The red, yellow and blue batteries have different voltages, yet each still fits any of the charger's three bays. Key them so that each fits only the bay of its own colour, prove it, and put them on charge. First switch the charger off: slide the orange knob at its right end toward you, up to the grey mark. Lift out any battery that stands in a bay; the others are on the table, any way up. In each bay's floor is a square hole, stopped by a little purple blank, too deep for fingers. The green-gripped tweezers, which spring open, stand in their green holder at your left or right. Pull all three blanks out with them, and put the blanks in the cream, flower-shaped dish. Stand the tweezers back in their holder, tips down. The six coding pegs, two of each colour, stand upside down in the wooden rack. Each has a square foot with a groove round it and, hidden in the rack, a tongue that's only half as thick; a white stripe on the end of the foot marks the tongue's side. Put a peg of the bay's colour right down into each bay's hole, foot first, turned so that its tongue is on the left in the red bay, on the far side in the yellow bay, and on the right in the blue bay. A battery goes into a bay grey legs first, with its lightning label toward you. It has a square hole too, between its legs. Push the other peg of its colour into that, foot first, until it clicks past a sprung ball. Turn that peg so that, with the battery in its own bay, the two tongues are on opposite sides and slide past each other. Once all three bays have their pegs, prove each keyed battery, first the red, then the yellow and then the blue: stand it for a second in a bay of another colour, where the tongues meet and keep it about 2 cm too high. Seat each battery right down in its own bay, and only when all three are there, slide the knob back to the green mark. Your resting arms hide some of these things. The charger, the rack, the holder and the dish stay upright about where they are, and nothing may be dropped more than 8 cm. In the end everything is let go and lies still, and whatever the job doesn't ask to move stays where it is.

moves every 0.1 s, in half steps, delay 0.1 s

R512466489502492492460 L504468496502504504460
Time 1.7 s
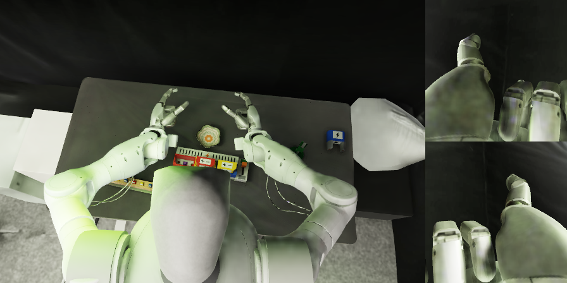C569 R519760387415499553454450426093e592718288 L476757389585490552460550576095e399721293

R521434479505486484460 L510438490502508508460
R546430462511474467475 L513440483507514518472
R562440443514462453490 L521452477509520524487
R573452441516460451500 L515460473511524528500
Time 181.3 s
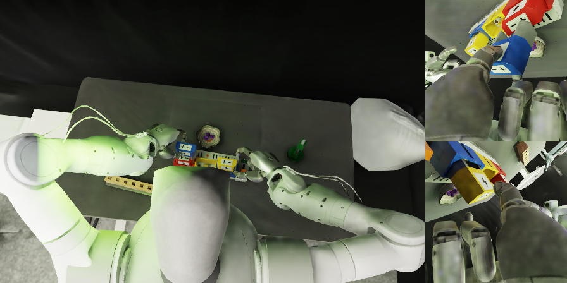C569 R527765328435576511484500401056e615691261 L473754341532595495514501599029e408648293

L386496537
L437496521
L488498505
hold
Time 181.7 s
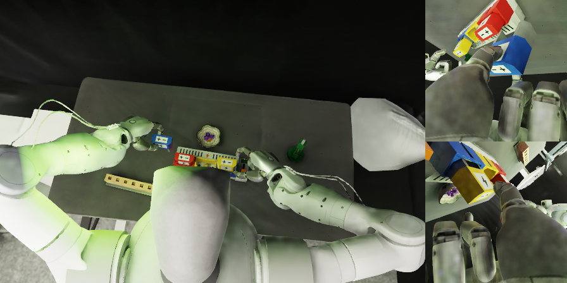C569 R527765328435576511484500401056e615691261 L455753347532595496513499599029e399649287

hold
R488512507494496498500
R475522513488494495500
R470528509494496496500
R472532503
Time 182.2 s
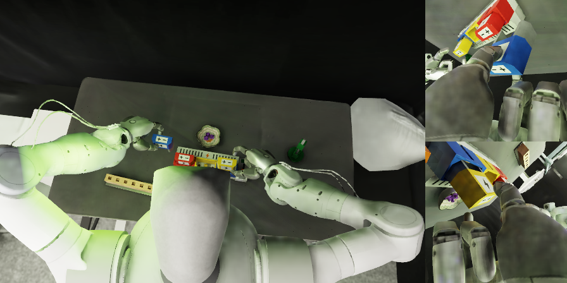C569 R524768330437577506486496401056e613691266 L455753347532595496514499599029e399649287

R484520499498500500460
R496506498498500500460
R500502500500500500471
R500500500500500500473
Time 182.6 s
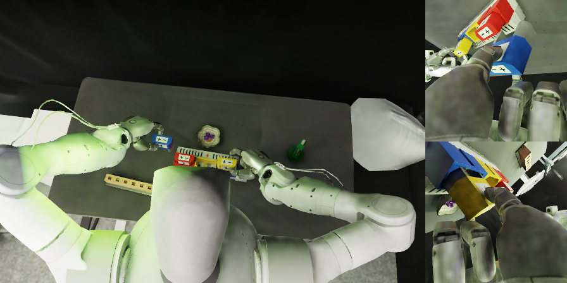C569 R521771330437577505486495401030e611692271 L455753347532595496514499599029e399649287

R500500500500500500473
R500502500500500500473
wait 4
R500468500
R500434500
R460456506504502502490
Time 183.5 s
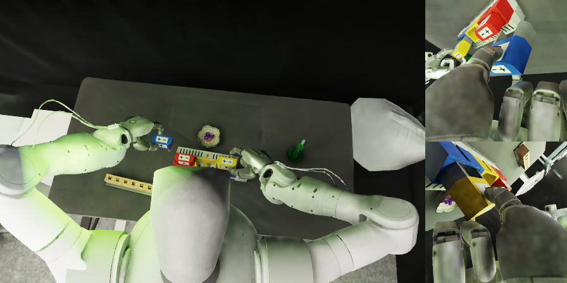C569 R521766330437578505486495401030e611691271 L455753347532595496514499599029e399649287

R422490511508502504490
R406498508506500504490
R408500510506502504490
R446500504
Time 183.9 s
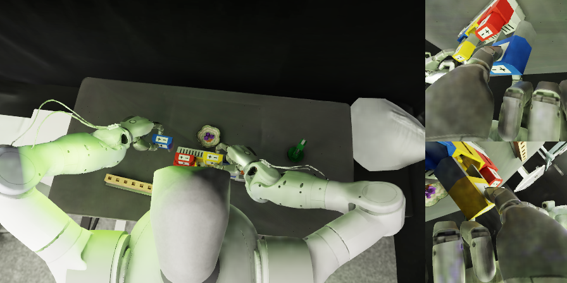C569 R505763332436576510484500401030e606692281 L455753347532595496514499599029e399649287

R486498499
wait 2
R500502500
R502504498502498502490
R502514498
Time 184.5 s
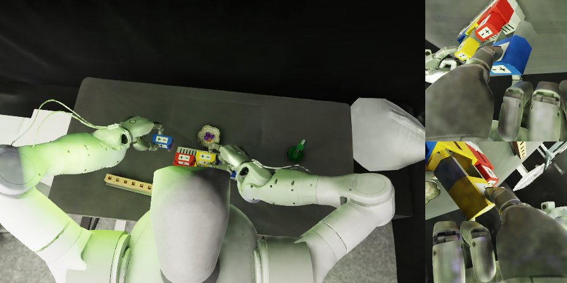C569 R501763332435575511485501401030e603693286 L455753347532595496514499599029e399649287

R500522500
R498528498
R500534500
R500536500
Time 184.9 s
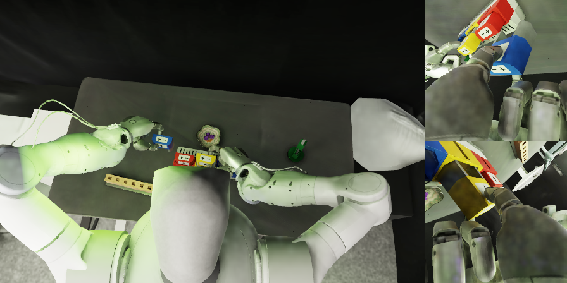C569 R502768332435575511485501401030e601696287 L455753347532595496514499599029e399649287

R500536500
R500524500
R498514500
R498506500
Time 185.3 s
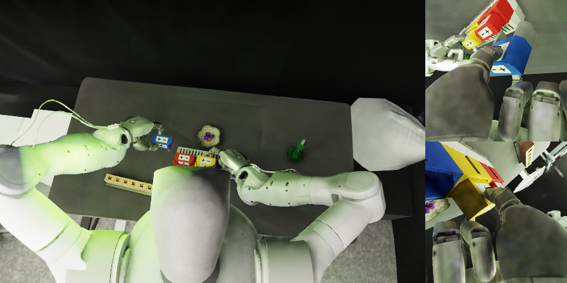C569 R502774332435575511485501401030e600699288 L455753347532595496514499599029e399649287

hold
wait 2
R500500500500498500529
R500500500500498500529
R500500500500500500522
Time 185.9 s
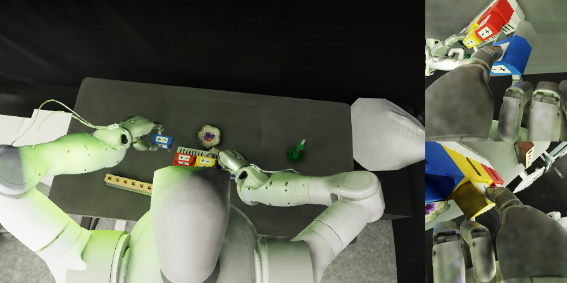C569 R501775332434575510486501401032e599699289 L455753347532595496514499599029e399649287

hold
hold
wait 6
R504478500 L548492488
R508456498 L595484474
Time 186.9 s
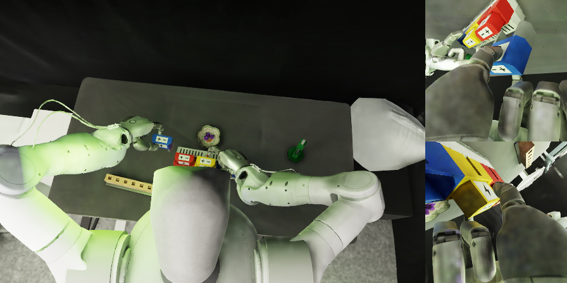C569 R501774332434575510486501401054e600698288 L458752346532595496513499599029e400648287

R510450500 L605484471
R510450502 L607484471
R555464518500498498500 L607486469
R598478534500494498500 L605490469
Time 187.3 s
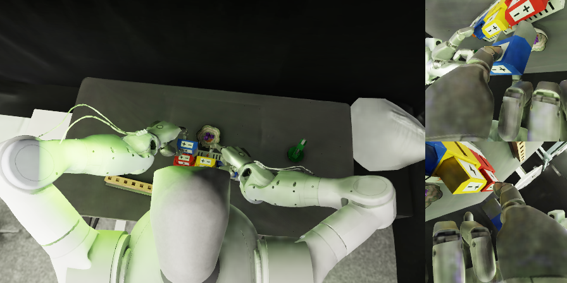C569 R505764332434575509487501401054e605693282 L481749340532595497513499599029e411646292

R612482539500494498500 L603502471
R610482537500494498500 L603512471
R608482537500494498500 L601528471
R608482537500494498500 L599540472
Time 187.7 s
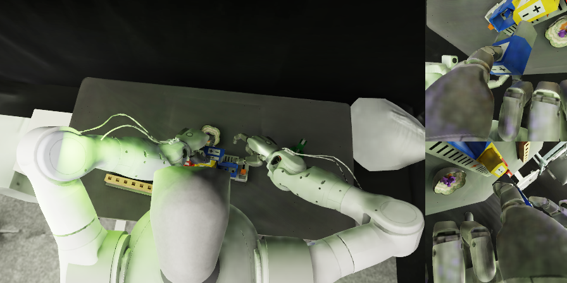C569 R528760340435576505493501400054e613689267 L504750334532595497513499599029e425647299

R608482535502492496500 L553526482
R604480535502490496500 L510508494e526494497
R585476522500474492500 L500500502e516488493
R571472511499458486500
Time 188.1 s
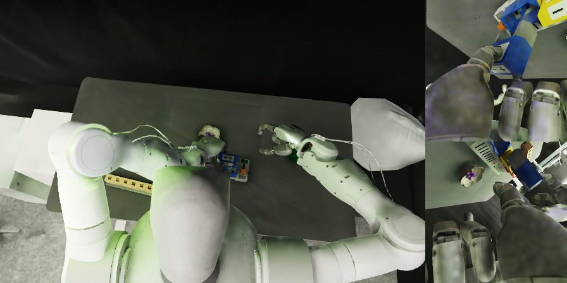C569 R551756347438578499503501400054e615688261 L513754331532595496514499599029e436650302

R536482506500476492500
R506496502
hold
hold
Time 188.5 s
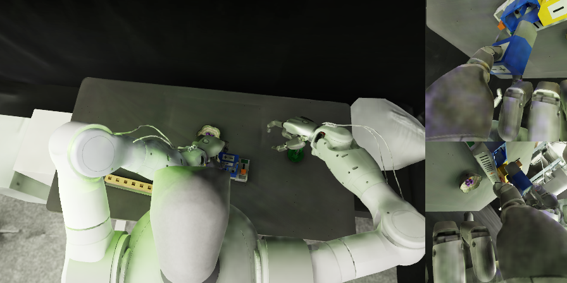C569 R558753348442581490517501401054e614686263 L513754331532595496514499599029e437650302

hold
L500520500500498500490
L502540500498496498490
L504546500
L504546500498498498490
L504538498
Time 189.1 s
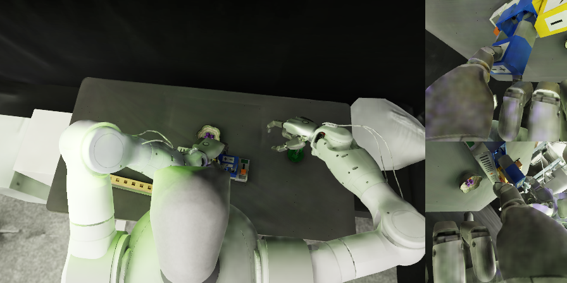C569 R558753348442581490517500401054e614686263 L514762332533594496511500599029e440655305

L502528498
L500530500
L500536500
L500536500
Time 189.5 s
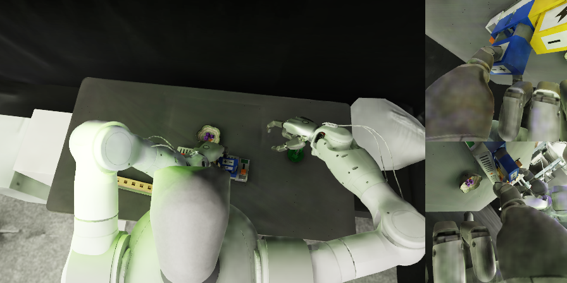C569 R558753348442581490517500401054e614686263 L514769331533594495511501599029e442661308

L500534500e497536514
L500524500e490530510
L498514500
L500506502
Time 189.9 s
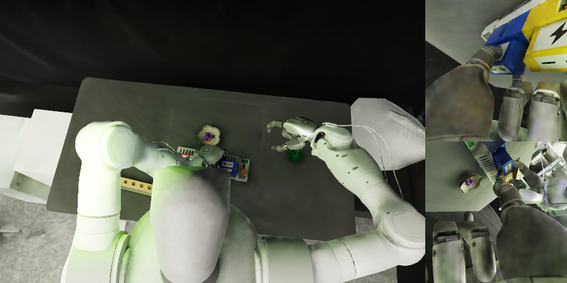C569 R558753348442581490517500401054e614686263 L514775331533594496511501599029e443667310

hold
hold
hold
L500500500500500500526
L500500500500500500526
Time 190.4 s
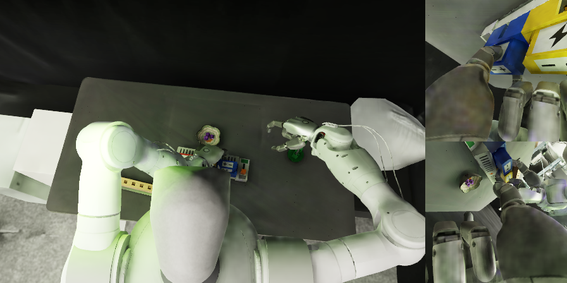C569 R558753348442581490517500401054e614686263 L514776331533594495511501599030e443667310

L500500500500500500520
hold
hold
hold
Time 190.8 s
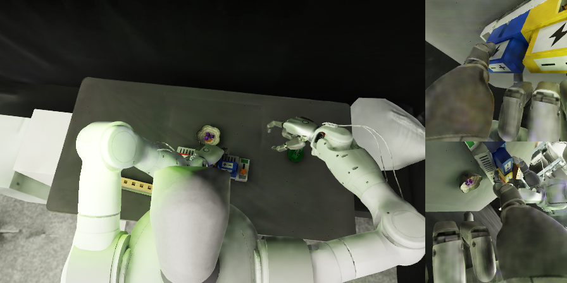C569 R558753348442581490517500401054e614687263 L514776332534594496511501599050e443667310

hold
R471524477500510498485
R444550452500522494485
R437558445500524494495
R437558445500524494500
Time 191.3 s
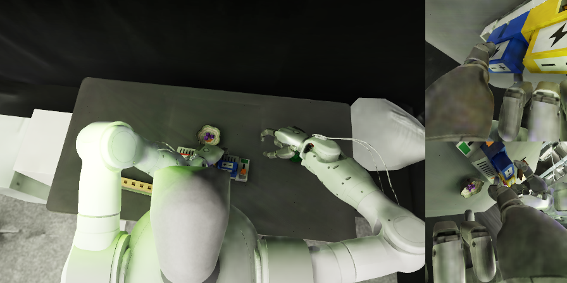C569 R550760342444583497506500400041e615688260 L514776331534594496511501599050e442667310

R438558447500524494500 L498478500
R438556447500524494500 L496454502
R452562458500518494500 L496448504e471464487
R467568471500510496500 L496448502
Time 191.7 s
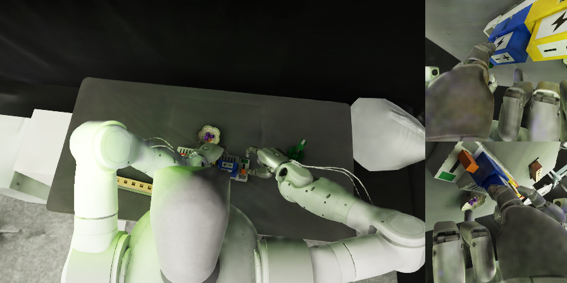C569 R536773331448585507488501401041e615690261 L513770331533594495511501599050e439663309

R483538487 L453462520500504496500
R496508496 L412478540500506494500
L402482546500504494500
L404480544498506492500
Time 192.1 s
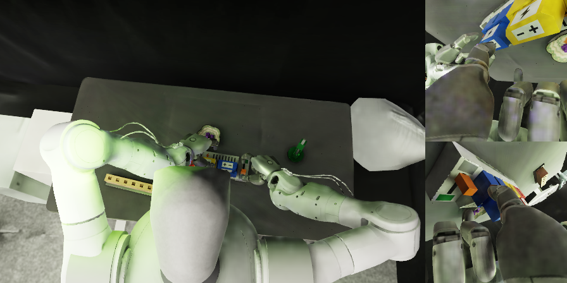C569 R533780328450586508485500401041e613693267 L501763337536593494515501599050e426658305

L404480544498506492500
L402482546500504492500
L402482544500506492500
L402482544498506494500
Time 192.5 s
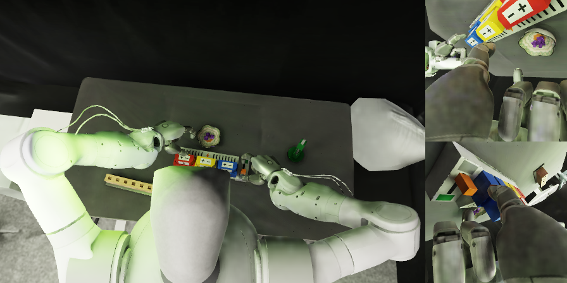C569 R533780328450586508485500401041e613693267 L480759346541591491520501598050e408657299

L402482544498506494500
L402482542500506492500
L404482542500506492500
L402482544498506494500
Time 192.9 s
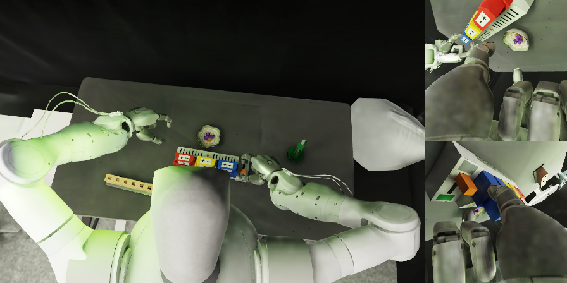C569 R533780328450586508485501401041e613693267 L458755356545589488525501597050e397659293

L445492522
L490500502
hold
hold
